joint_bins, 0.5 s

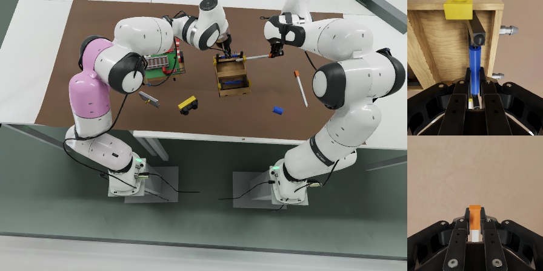R joints 12 12 -4 -117 2 129 87, 573 -309 57, -1 -1 -100, -98 -21 1, 16. L joints -27 27 -20 -100 -4 142 -138, 540 -84 75, 7 -33 -94, 98 19 0, 13. Camera -195 18 1042, 30 1 -95, 5 -100 1

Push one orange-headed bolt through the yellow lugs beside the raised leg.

131 128 130 128 128 128 133 1 128 128 128 128 128 128 128 1
